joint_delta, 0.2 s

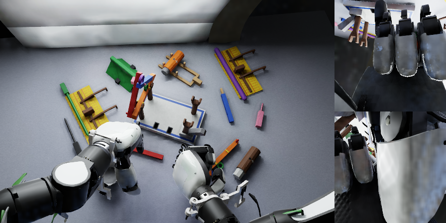R joints -49 -87 34 -114 -72 -8, 314 -80 36, 32 -39 -87, -77 -64 0, 23, tips 23 98 80, 27 52 86, 23 74 8, 40 72 -2, 58 70 -13. L joints 36 -51 35 79 32 -49, 311 104 80, -28 -63 -72, 95 -7 -31, 90, tips 31 -132 70, 34 -18 82, 15 -76 6, 30 -74 -6, 46 -72 -18. Camera 166 40 744, 40 -2 -92, -6 -100 0

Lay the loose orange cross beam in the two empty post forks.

R486496520484510518506t500499500i500500500 L500500500500500500506t500500500i500500500
